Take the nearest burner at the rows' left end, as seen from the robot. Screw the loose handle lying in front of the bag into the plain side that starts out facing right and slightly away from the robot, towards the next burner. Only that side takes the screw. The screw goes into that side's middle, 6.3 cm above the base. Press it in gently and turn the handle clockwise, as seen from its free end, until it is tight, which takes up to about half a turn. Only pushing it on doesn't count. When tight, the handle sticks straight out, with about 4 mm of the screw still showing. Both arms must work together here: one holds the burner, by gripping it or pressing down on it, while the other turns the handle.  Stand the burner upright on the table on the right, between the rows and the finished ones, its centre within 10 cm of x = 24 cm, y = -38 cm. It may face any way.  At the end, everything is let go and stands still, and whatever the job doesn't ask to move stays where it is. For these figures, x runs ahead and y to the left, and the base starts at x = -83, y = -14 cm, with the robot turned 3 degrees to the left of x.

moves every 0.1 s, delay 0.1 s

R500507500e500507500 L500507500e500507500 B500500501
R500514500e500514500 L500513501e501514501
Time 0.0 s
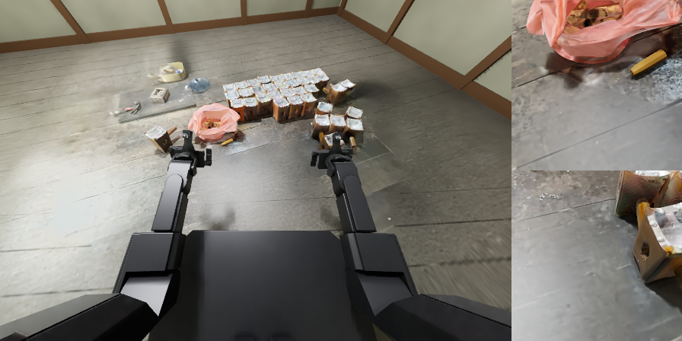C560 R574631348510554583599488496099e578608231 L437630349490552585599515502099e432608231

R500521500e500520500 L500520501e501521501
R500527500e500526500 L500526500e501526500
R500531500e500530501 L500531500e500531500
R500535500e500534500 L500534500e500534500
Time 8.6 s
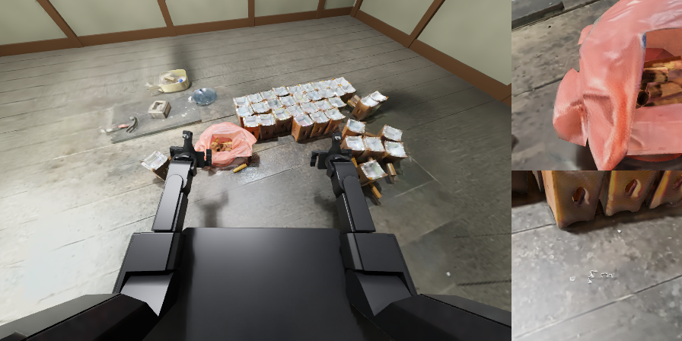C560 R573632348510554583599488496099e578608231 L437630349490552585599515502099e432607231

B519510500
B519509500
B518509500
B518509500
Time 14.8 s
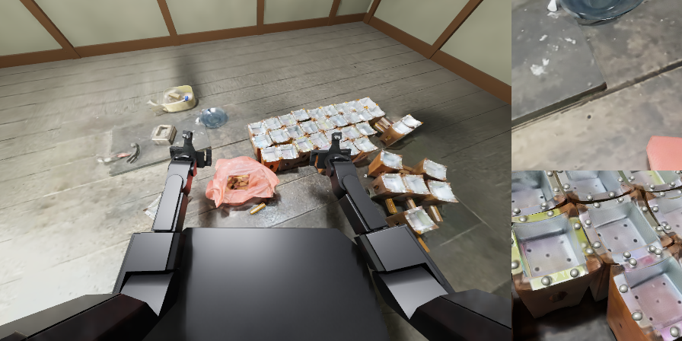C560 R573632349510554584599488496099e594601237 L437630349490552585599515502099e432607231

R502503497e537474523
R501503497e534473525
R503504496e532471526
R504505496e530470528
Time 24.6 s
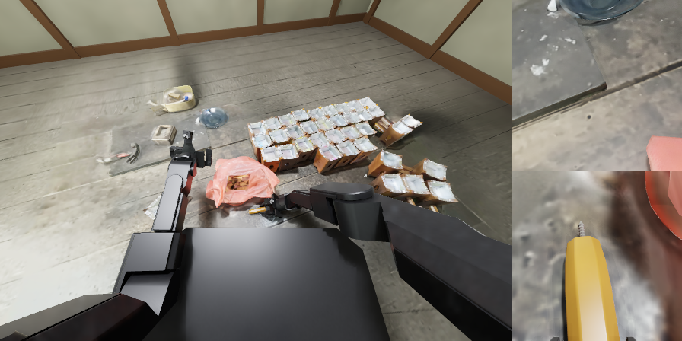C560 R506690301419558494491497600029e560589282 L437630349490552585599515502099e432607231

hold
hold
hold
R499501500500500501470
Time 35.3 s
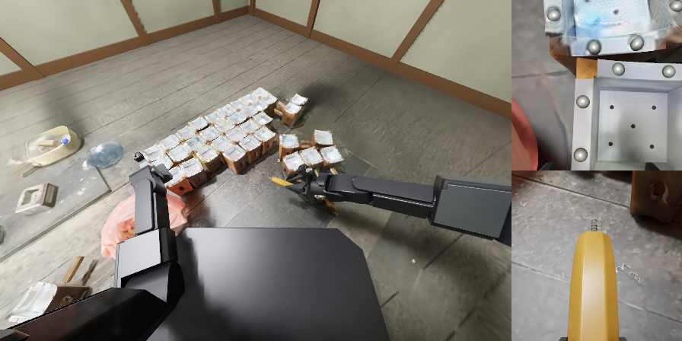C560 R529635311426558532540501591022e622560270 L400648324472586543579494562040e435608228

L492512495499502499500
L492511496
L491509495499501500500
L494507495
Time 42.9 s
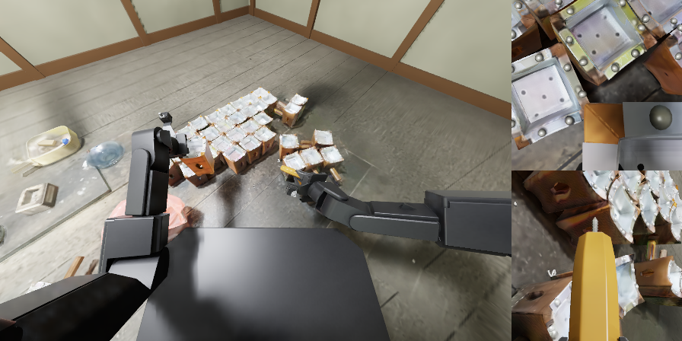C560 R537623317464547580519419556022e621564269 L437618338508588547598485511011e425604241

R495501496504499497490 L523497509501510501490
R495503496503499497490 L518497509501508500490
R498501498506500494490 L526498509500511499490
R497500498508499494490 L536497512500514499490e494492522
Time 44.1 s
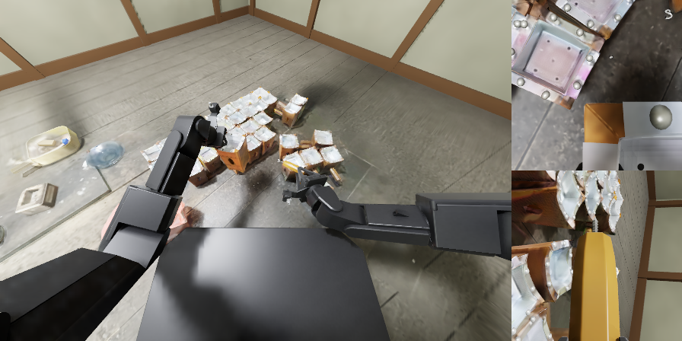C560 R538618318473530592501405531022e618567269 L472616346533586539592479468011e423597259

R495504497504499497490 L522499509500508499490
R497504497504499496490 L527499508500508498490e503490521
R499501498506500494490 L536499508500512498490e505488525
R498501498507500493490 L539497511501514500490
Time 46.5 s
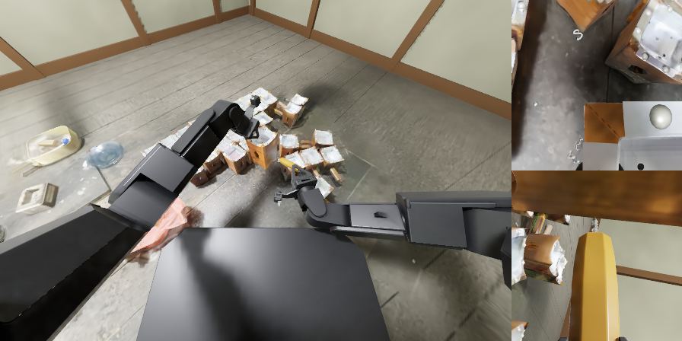C560 R534618321478514597484402511022e612572272 L501616354549584523573474437011e428584282

R498500501
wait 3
R497502502
R494503503
R493504504
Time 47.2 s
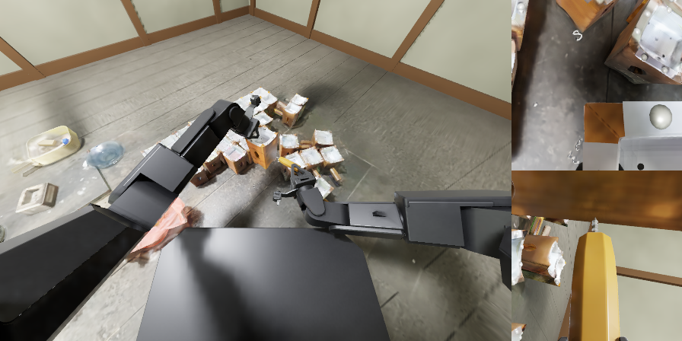C560 R533618322478514597484402511022e611572273 L501615354549584524573474437011e428584282

R493503505
R495503506
R495502506
R497501504
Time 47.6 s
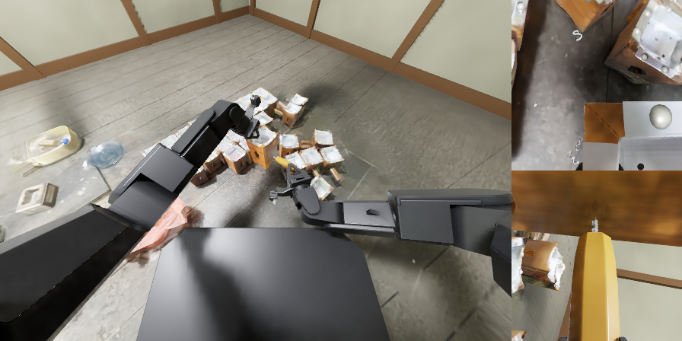C560 R530620323478514596484402510022e608573274 L501615354549584524573475437011e428584282

R499501503
R501501502
R501501502
hold
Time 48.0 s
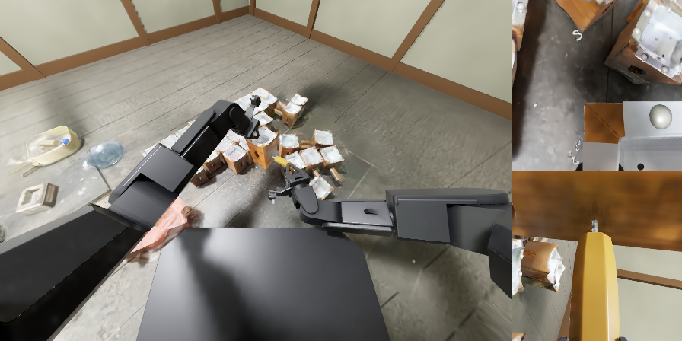C560 R530620324478514597484402510022e608574275 L501615354549584524573475437011e428584282

hold
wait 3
R498501502
R496502503
R494502505
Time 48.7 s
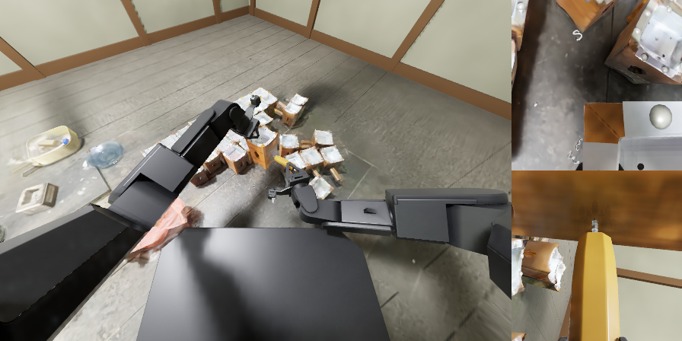C560 R529620324478514597484402510022e607574275 L501615354549584524573475437011e428584282

R494502505
R495502506
R495502506
R494502505
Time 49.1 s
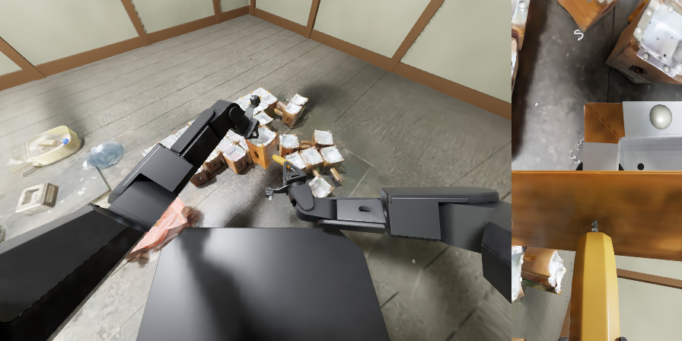C560 R527621326478514597484402511022e605575276 L501615354549584524573475437011e428584282

R494501505
R495501503494501504490
R495501503489503509490
R497499502487503512490 L503499499
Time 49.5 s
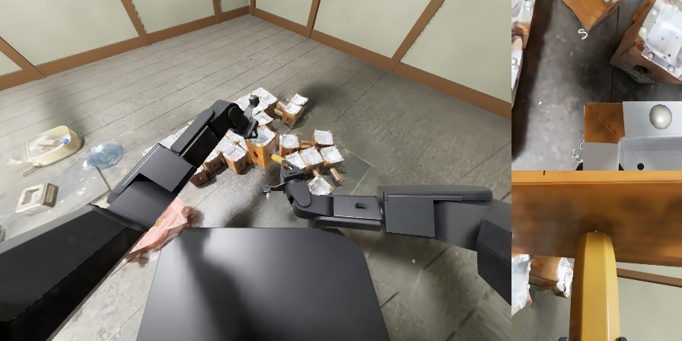C560 R525621328479519596489402517022e604575277 L499616355548584524574475438011e428584281

R498499502486504512490 L503499499
R500498500487504511490 L505499498
R501498500487503511490 L506498498
R501498500487502512490 L506498498
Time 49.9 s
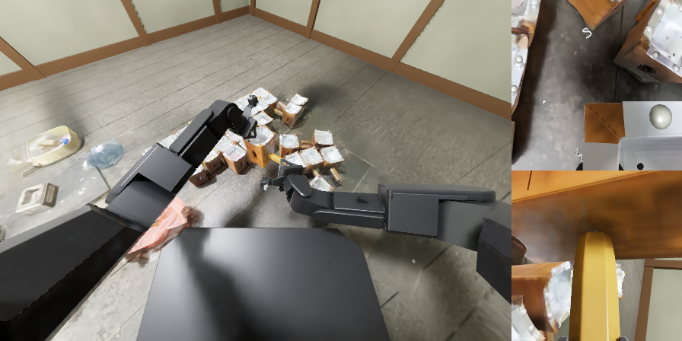C560 R524622328480535592508407537022e605574277 L498616355548584525575476438011e427584281

R502498500487503512490 L506498498
R503498500487503511490 L506498498
R503497500487503511490 L506498498
R502497500487503512490 L506498498
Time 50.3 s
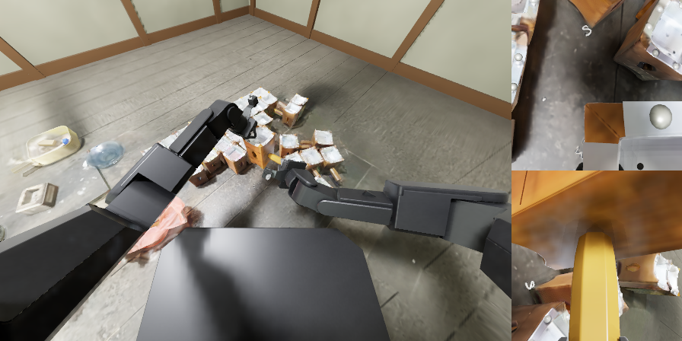C560 R524622328476549584526420554022e607573276 L498616355548585524575476438011e427584281

R502498500487503511490 L506498499
R502498500487503511490 L506498499
R503498500487503511490 L505498499
R503498500487503511490 L505499499
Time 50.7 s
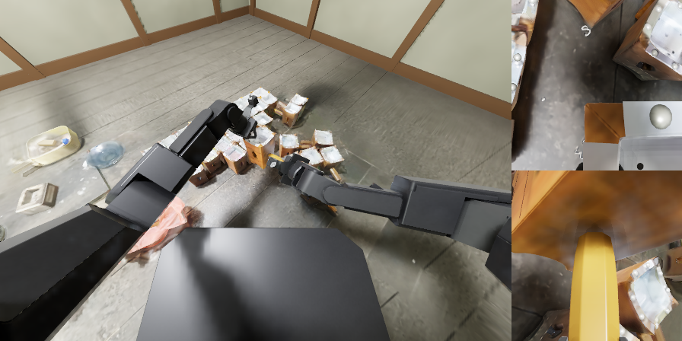C560 R524621328471561574541439567022e610571275 L498616355548585524575475438011e427584281

R504498500487503511490 L505499499
R504499499487503511490 L505499499
R504499499487503511490 L505499499
R504500499487503511490 L504499499
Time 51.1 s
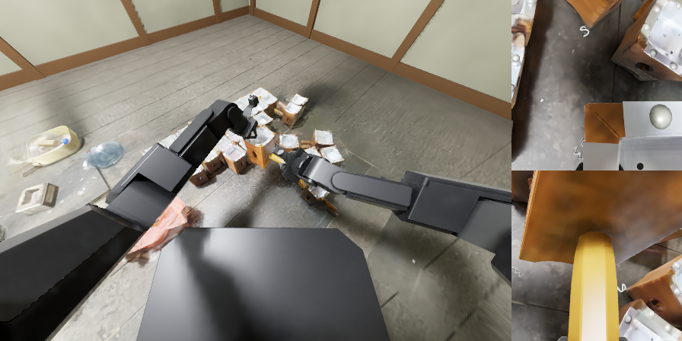C560 R525621328463569562554462575022e613569274 L499616355548584524574475438011e427584281

R503500499487503511490 L503500500
R503501499486503511490 L502501500
R503501499486503511490
R502501499487503511490
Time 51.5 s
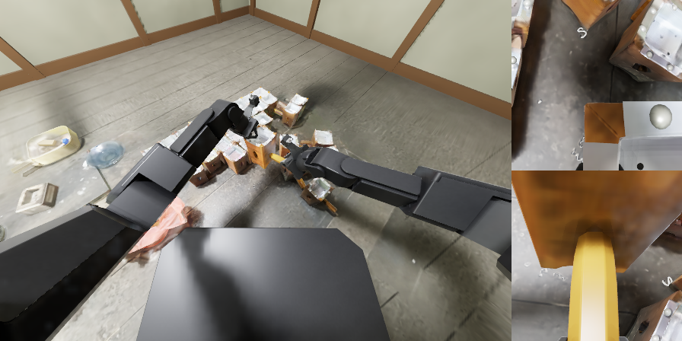C560 R525621328453574549562488577022e616567272 L500616354549584524574475437011e427584282

R501501499487503512490
R501502499486503512490
R502502501486504512490
R503502502487505511490
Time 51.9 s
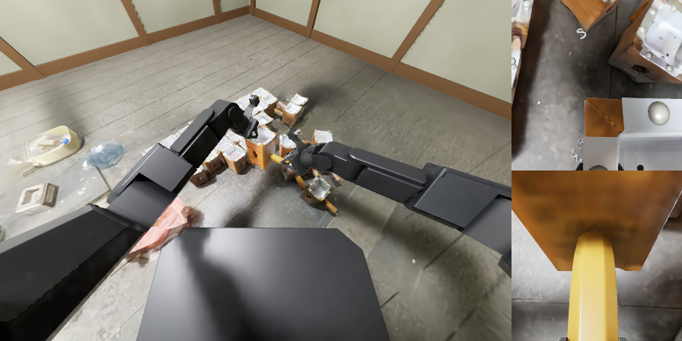C560 R525620328442574535565515574023e617566271 L500615354549584524574475438011e428584282

R503502502487505512490
R504502499492503507490
R506502497498501502490
R507502495
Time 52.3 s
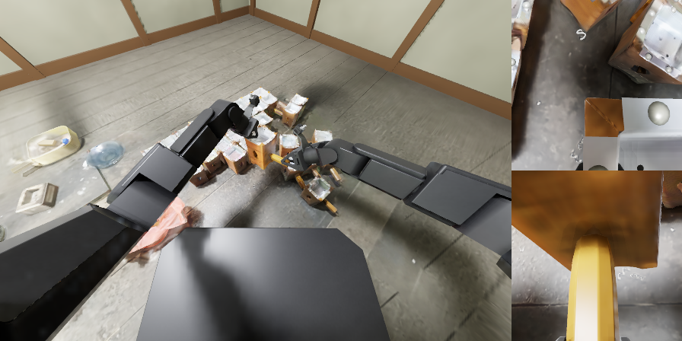C560 R525620328435570528565533568024e618566270 L500615355549584524574475438011e428584282

R508502494
R506502494 L498502500
R504502495 L496502500
R503503495 L495502501
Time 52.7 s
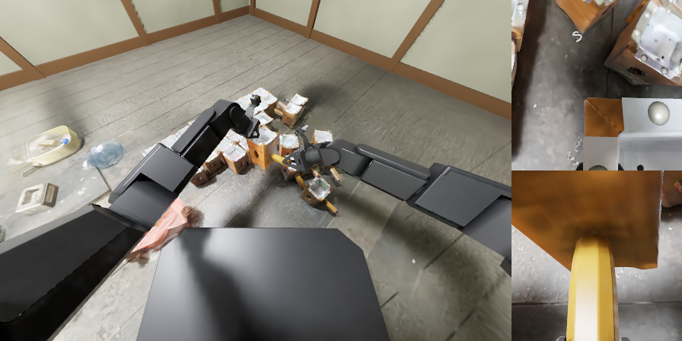C560 R527620328434570528565533568024e618566269 L501615354549584524573474437011e428584282

R503503495 L495503501
R503503495 L495502501
R503502496 L495502501
R503503497 L495503501
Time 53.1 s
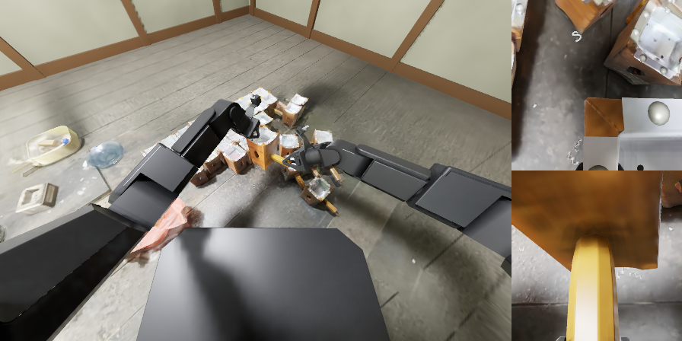C560 R527620328434570529565533568024e619566269 L501615354550584524573474437011e428584282

R503503497 L495504501
R502503498 L495504501
R502502499 L495503501
R501501499 L497502501
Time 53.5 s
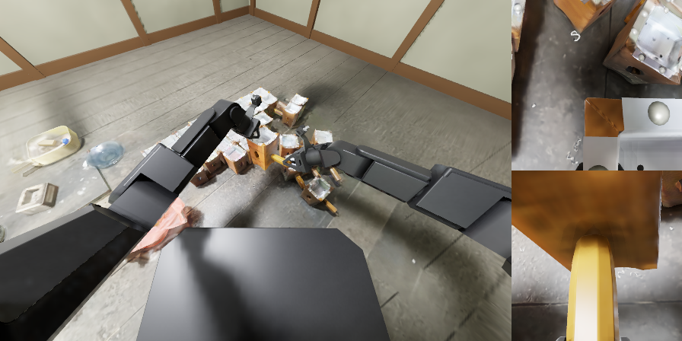C560 R527620327434569529565534568024e619566269 L502615354550584523573475436011e428584282

R502501500 L497502501
R501502499 L498502501
R501502500 L497502501
R501501500 L498502501
L498502501
L498502501
L498501501
L498502501
L498502501
L498501501
L498501501
R501501500500500500523 L498501501
R501501500500500500523 L498501501
R501501500500500499521 L498501500
R496500500
R493499500 L503497499
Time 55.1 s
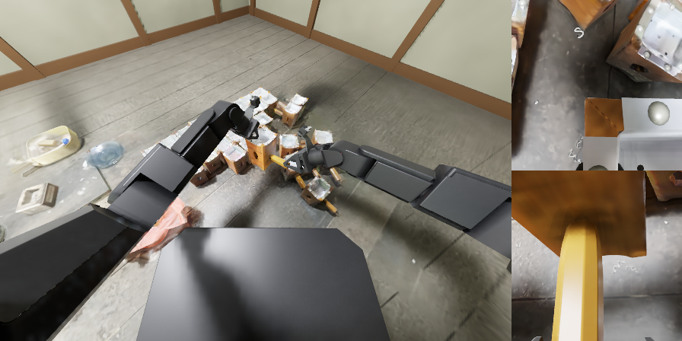C560 R529620327435571529566533567044e620565268 L500616354549584523574475437011e428584282

R494499501 L503497499
R494499500 L503497500
R495499501 L503498500
R496499501 L502499500
R508491493 L502499499
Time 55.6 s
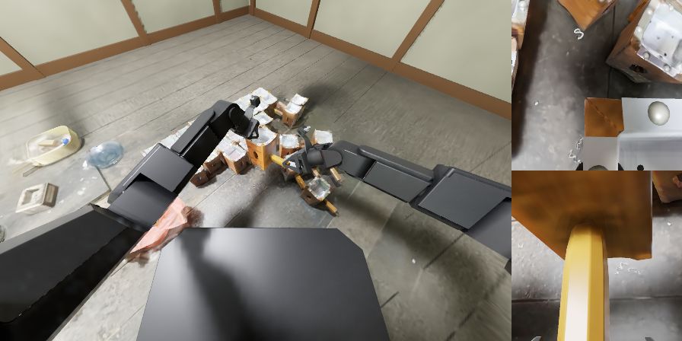C560 R528620327435570528565534568044e620565268 L501616354549584523573475437011e428584282

R518482486501501500500 L502499500
R520484486
R524489490502503498500 L502516499503501502490
R522490491503504498500 L503531498507502505490
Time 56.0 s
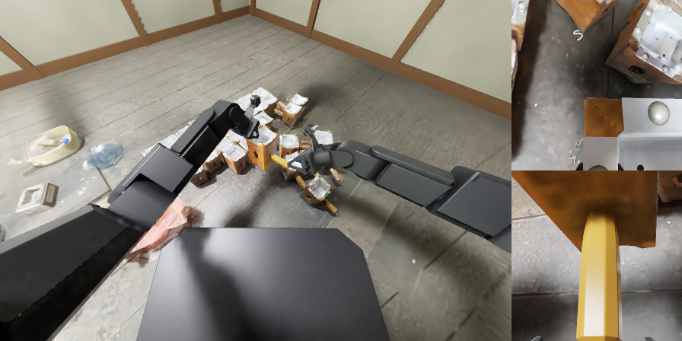C560 R532615323435570530566532568044e625562264 L501615355549583525573476436011e428584281

R525488488505504497500 L503546492506503506490
R522492493504504497500 L502542487500502505490
R521492494505505497500 L500542489499501505490
R524491495507506497500 L502541494504502505490
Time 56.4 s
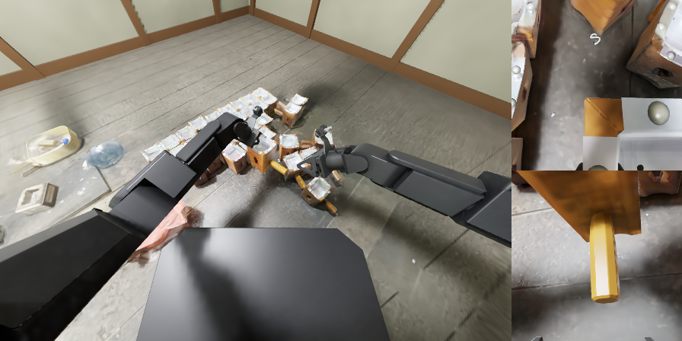C560 R539611320439570537570527566044e630558259 L501626355545583532573486433011e428586279

R531489491508507495500 L503546493504502505490
R524494495505505496500 L504537490500502504490
R519492493505504497500 L506539488497502502490
R525490495508507496500 L508539492
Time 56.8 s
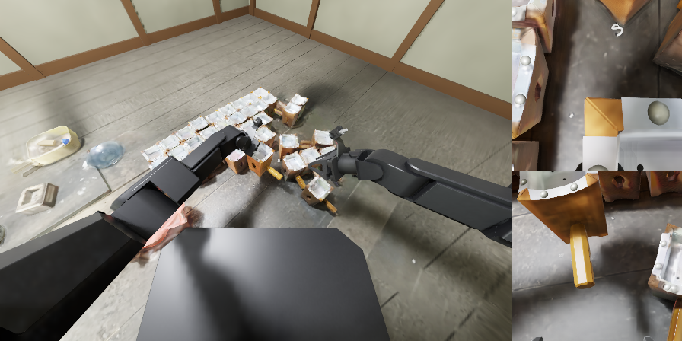C560 R547608319445568548577518562044e635553253 L500637355542583537573494432011e429587278

R532489491509508495500 L506545493498501502490
R534489490509508494500 L503548492497501503490
R530489491508507495500 L503544491497501502490
R525490491507506496500 L503538492497500502490
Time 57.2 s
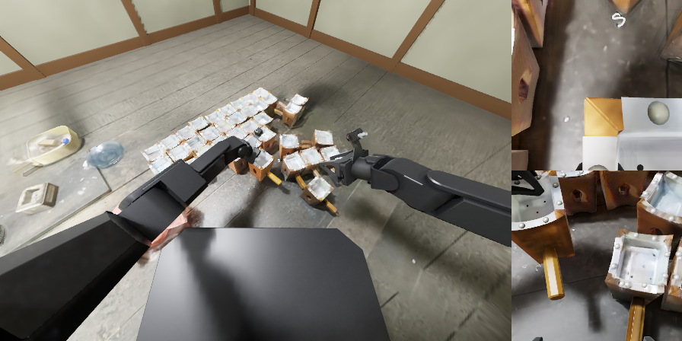C560 R557604317455564562584506554044e639548247 L501650355542582538573494432011e433588279

R519494494505504496500 L503527493
R509497496 L505522494
R505499499 L506518496
R505500500 L506518496
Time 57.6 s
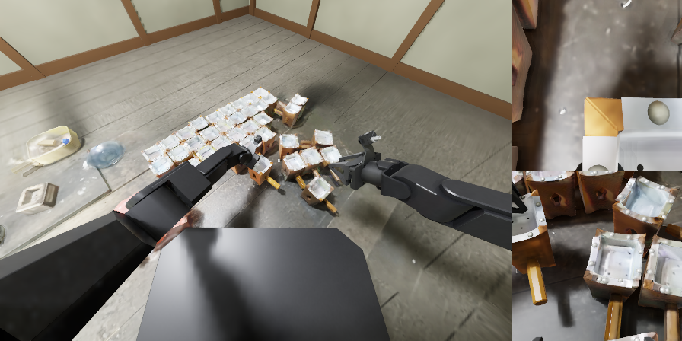C560 R562602315459562567586501551044e641544243 L501658354542583537573493432011e436589279

R506500500 L504515496
R506500501 L504513497
R505500500 L505512497
R505500500 L506511497
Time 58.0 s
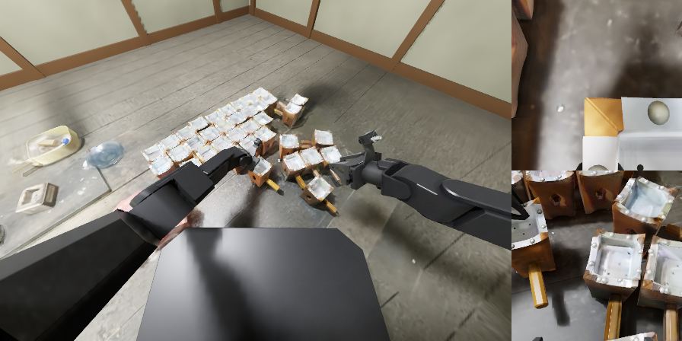C560 R562601315459562567586501551044e641544243 L500663354541583537574493433011e438589280

R503500500 L506511496
L505510496
L505508497
L505506497
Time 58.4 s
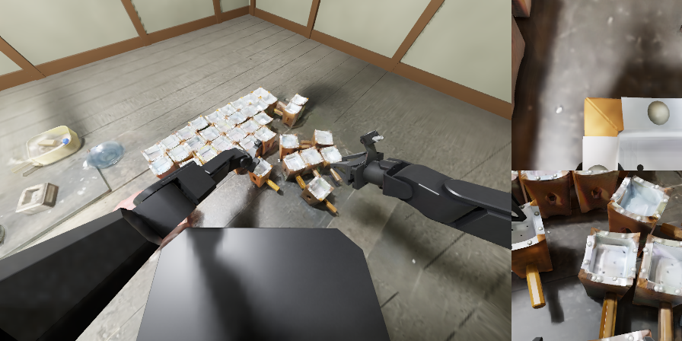C560 R563601315460562568586500551044e641544243 L501665354542583537574493433011e439588281

L505506495
L505506495
L505506495
L504506495
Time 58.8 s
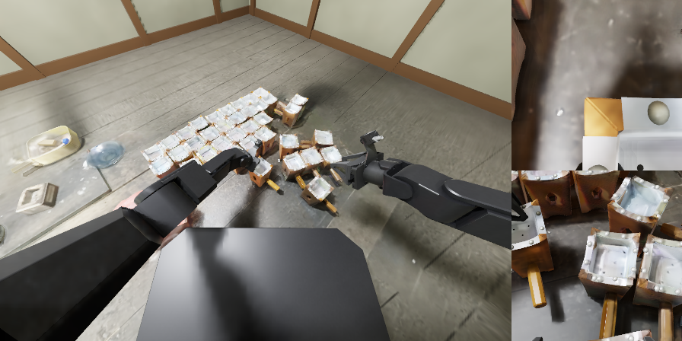C560 R563601315460562568586500551044e641544243 L501665354541583537573494432011e440588281

L502506495
L500505496
L499504497
L499503498
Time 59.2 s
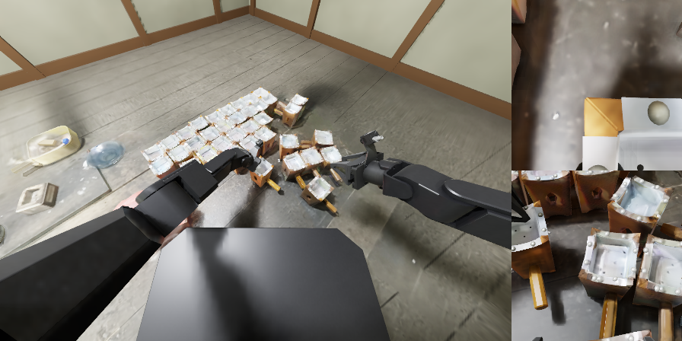C560 R563601315460562568586500551044e641544243 L502665354542583537573494432011e441588282

L499503498
L499503498
L499503498
L499503498
L499502499
L499502499
L499502499
L499502499
L499502499
L499502499500500500526
L499502499500500500526
L500502498500500500522
L500501499500500500505
hold
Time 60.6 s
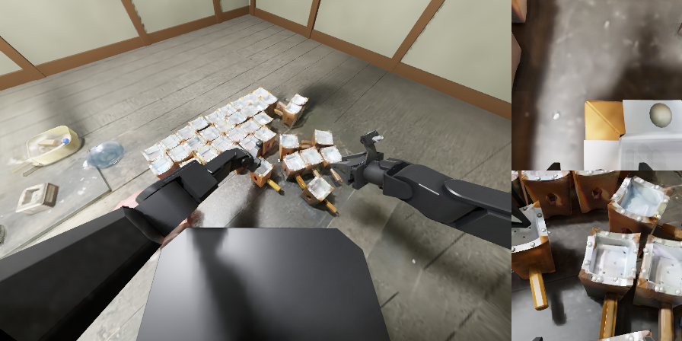C560 R563601315460562568586500551044e641544243 L502665354542583537573494431034e441588282

hold
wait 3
L500486500
L500471500
L501457503502500497500
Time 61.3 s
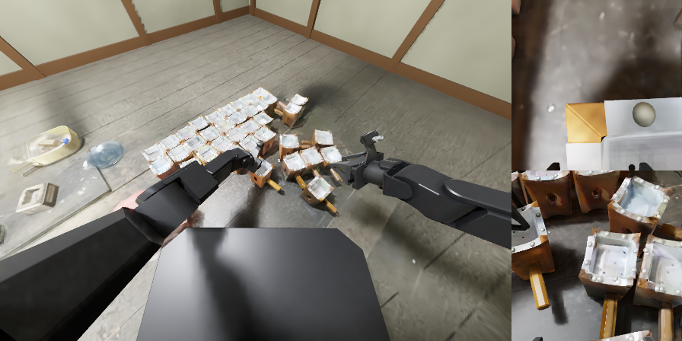C560 R563601315460562568586500551044e641544243 L503664351540585534572494431035e440588281

L494448512504499497500
L488443509505499497500
L486442501504499496500
L480443494504499497500
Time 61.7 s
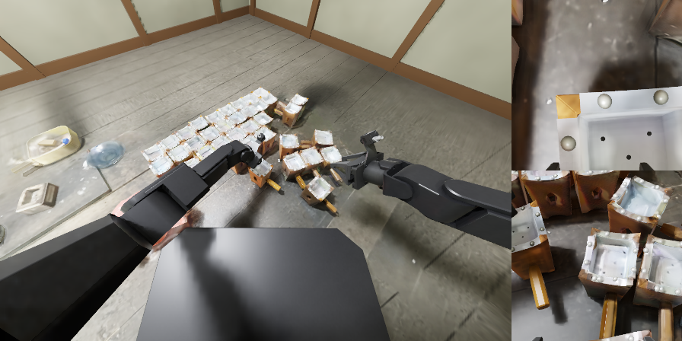C560 R563601315460562568586500551044e641544243 L502650349540585533572493430035e432590277

L477442494504499498500
L487457500505500497500
L495474507505500497500
L497489507
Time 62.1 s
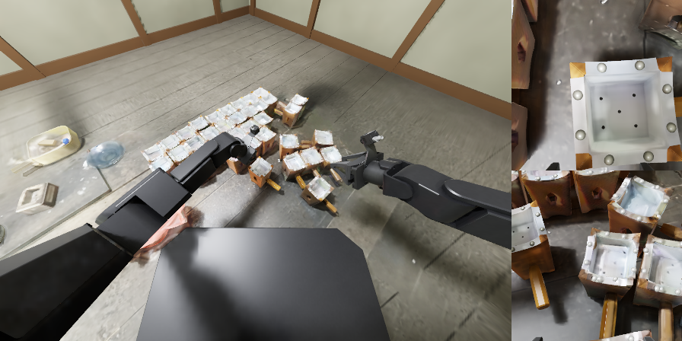C560 R563601315460562568586500551045e641544243 L496635345541584534571494430035e423590271

L496492507
L496492508e500501499
L496492508
L498494506
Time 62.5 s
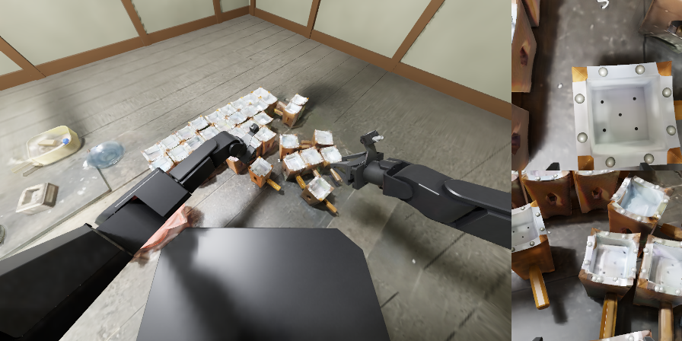C560 R563601315460562568586500551045e641544243 L496634346542584535572493431035e422590271

L499497503
L501497502
L501498502
L500499502
L499499502
hold
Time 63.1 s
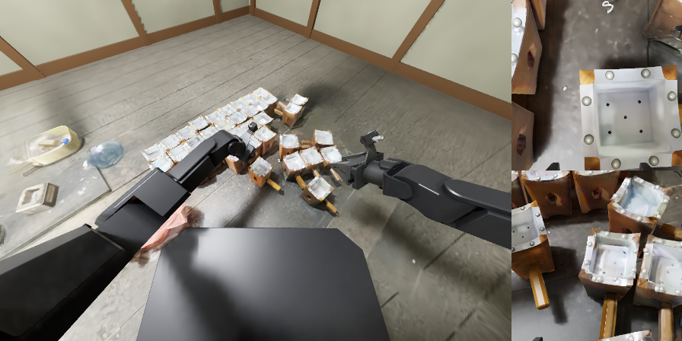C560 R563601315460562568586500551045e641544243 L495634346542583536572494431035e422590271

hold
hold
hold
hold
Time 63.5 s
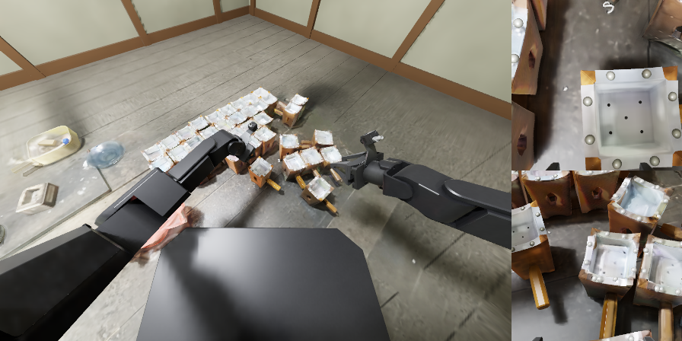C560 R563601315460562568586500551045e641544243 L495633346542583536572494431035e422590271

hold
hold
hold
hold
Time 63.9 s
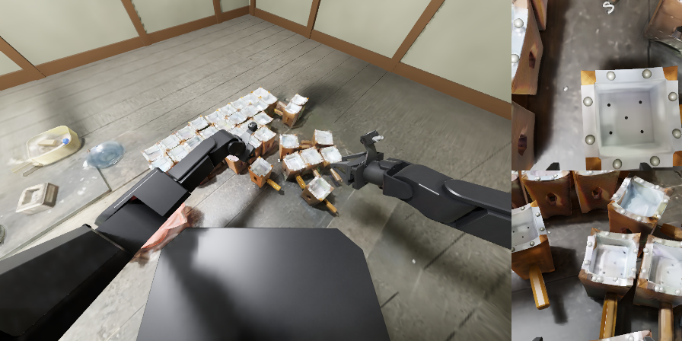C560 R563601315460562568586500551045e641544243 L495633347542583536572494431035e422590271

hold
hold
hold
hold
